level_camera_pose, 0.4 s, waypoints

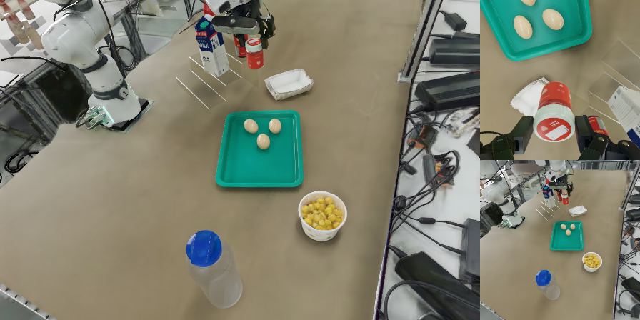R -11 466 866, 11 93 34, -94 -1 33, 53. Camera 728, -9 76 65, 99 12 0
R497616466511593534406499533053

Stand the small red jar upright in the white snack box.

R524641487511593534406499533046
